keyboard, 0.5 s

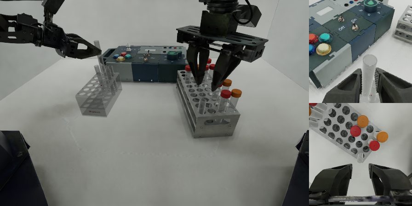R 104 164 288, 0 100 -1, 64 -1 -77, 29. L -177 151 465, 73 43 54, 59 1 -81, 14. Camera 313, -1 60 80, 100 2 0

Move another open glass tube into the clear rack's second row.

R> f5 L> a1 f7 s1 x14
